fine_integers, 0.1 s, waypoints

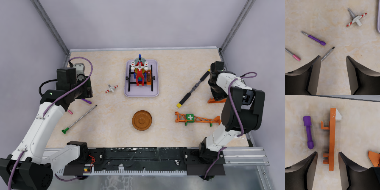R 320 -440 63, 7 -63 -77, -100 -9 -2, 41. L 289 288 186, 71 2 -71, 2 -100 -1, 49. Camera -114 -18 855, 49 2 -87, 0 -100 -2
32024,-44029,6274,19100,-17645,7091,4147,28869,28800,18600,-28889,-197,-12011,4895

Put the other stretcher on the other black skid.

31268,-46106,6830,18149,-17203,7495,4070,28856,28587,18660,-29018,-35,-11965,4892
